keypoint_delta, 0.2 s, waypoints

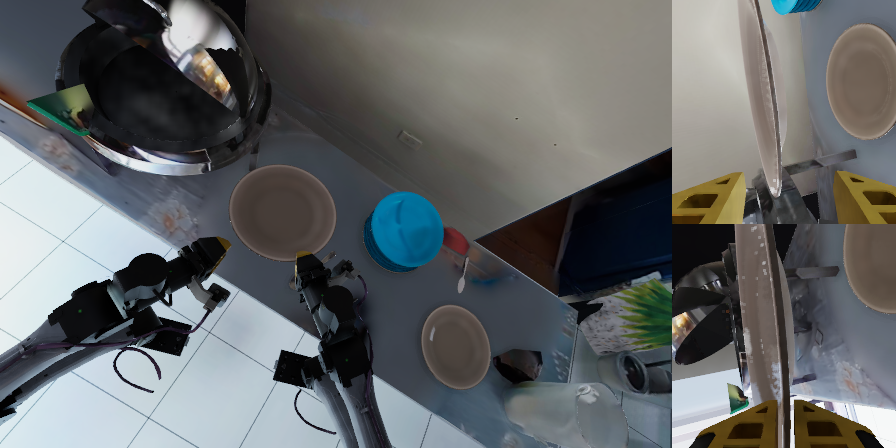R 129 718 209, -33 32 89, 11 95 -30, 3. L -43 708 205, 73 31 60, -24 95 -20, 41. Camera 988, 26 89 37, 96 -28 0

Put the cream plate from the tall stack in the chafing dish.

R500502501501506497500497499 L500500500501495501499504499
